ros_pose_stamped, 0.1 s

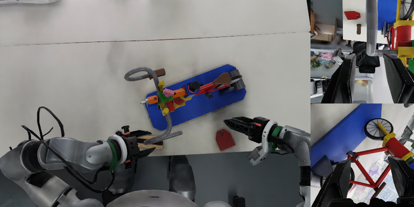R 239 -209 142, 33 73 -60, -19 68 71, 45. L 177 14 216, 22 -70 -68, 95 31 -2, 30. Camera 176 -7 862, 15 2 -99, 3 -100 -1
right_pose: {position: {x: 0.2394, y: -0.2094, z: 0.1424}, orientation: {x: -0.021, y: 0.895, z: 0.402, w: 0.192}}
right_gripper: {position: 0.0446}
left_pose: {position: {x: 0.1774, y: 0.0144, z: 0.2161}, orientation: {x: 0.534, y: 0.744, z: -0.243, w: 0.320}}
left_gripper: {position: 0.0299}

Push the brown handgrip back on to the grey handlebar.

right_pose: {position: {x: 0.2386, y: -0.2379, z: 0.1316}, orientation: {x: -0.057, y: 0.924, z: 0.311, w: 0.215}}
right_gripper: {position: 0.0453}
left_pose: {position: {x: 0.1773, y: 0.0143, z: 0.2161}, orientation: {x: 0.534, y: 0.744, z: -0.243, w: 0.320}}
left_gripper: {position: 0.0295}
